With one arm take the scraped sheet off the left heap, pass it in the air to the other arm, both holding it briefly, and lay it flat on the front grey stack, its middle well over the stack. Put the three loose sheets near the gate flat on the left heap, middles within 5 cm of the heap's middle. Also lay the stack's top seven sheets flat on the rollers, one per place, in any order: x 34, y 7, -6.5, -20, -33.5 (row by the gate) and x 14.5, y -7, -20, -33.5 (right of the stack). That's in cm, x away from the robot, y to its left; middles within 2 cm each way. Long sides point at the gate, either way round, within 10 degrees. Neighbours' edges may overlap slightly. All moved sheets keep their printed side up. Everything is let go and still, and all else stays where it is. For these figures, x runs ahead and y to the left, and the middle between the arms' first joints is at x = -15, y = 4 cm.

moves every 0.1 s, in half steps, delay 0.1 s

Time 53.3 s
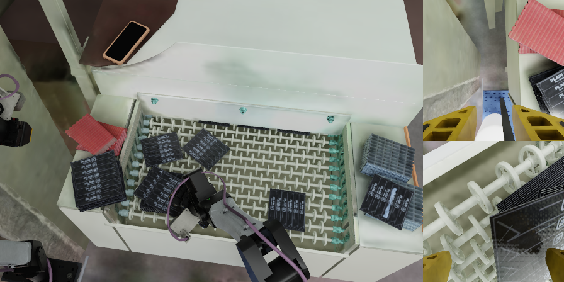C559 R480762353460587530425450543071 L377699377506589544599501485029

R476486508501500508475
R492482499505500516460
R500474494510500523461
R511466485512500531471
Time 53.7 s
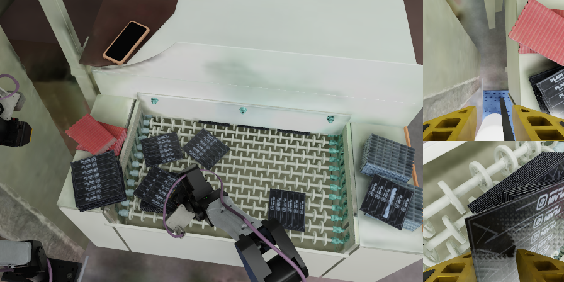C559 R474756356452580536429440537022 L377699377506589544599501485029

R536492464502502526486
R547502457493502518492
R545488459495502520494
R544466465495502514495
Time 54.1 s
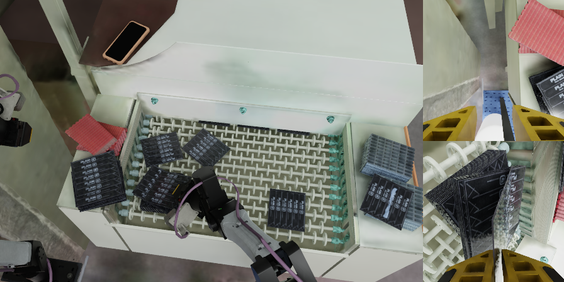C559 R475746356437563545443423528004 L377699377506589544599501485029

R546456467491502509500
R531468476490500505500
R513474483494496504500
R499480490498494504498
